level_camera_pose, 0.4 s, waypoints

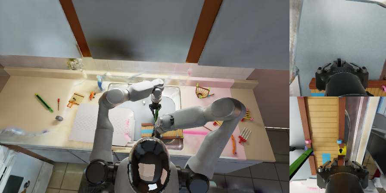R 66 1186 381, -25 97 -1, 3 -1 -100, 19. L 86 1210 573, 0 98 -21, 100 1 3, 12. Camera 1228, 1 85 52, 100 -1 0
R517797345475597499503499400019 L522803393500598479600501503012

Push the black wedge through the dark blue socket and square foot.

R517797345475597499503499400000 L522802391499598480600501504000
